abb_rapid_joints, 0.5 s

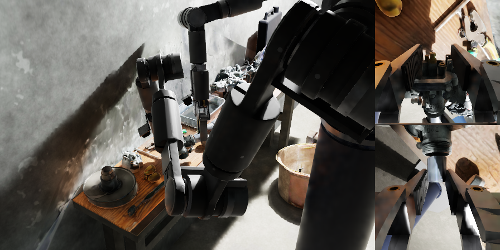R joints -22 96 5 -48 89 78 7, 414 21 73, -24 24 -94, 66 -67 -34, 22. L joints -110 -91 135 -97 -23 91 -102, 493 107 45, 12 -36 -93, 76 -57 32, 37. Camera -120 886 774, 47 -69 -55, -83 -56 0
T_ROB_R: MoveAbsJ [-21.6,96.3,5.1,-48.4,88.6,78.3,7.4], vmax, fine, tool0;
T_ROB_R: g_MoveTo 22.2;
T_ROB_L: MoveAbsJ [-110.2,-90.8,134.8,-97.5,-22.6,91.4,-101.7], vmax, fine, tool0;
T_ROB_L: g_MoveTo 36.7;

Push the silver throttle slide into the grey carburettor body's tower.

T_ROB_R: MoveAbsJ [-22.3,96.9,6.9,-47.1,87.0,78.8,6.2], vmax, fine, tool0;
T_ROB_R: g_MoveTo 15.9;
T_ROB_L: g_MoveTo 0.0;
